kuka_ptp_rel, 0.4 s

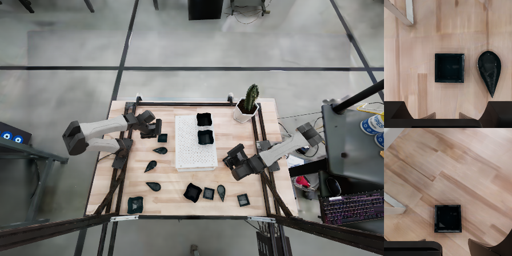R joints 16 83 50 -52 31 81, -70 -232 71, 42 31 -85, 59 -81 -1, 72. L joints 47 68 39 -45 9 33, 111 305 67, 3 -31 -95, -100 -1 -3, 39. Camera -252 24 1051, 39 0 -92, 2 -100 0

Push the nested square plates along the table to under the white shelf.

R: PTP_REL {A1 -0.67, A2 0.90, A3 -1.20, A4 2.29, A5 -0.08, A6 -0.75}
R: GRIP(74.0)
L: PTP_REL {A1 0.31, A2 0.55, A3 -0.99, A4 1.49, A5 0.46, A6 1.32}
L: GRIP(37.9)
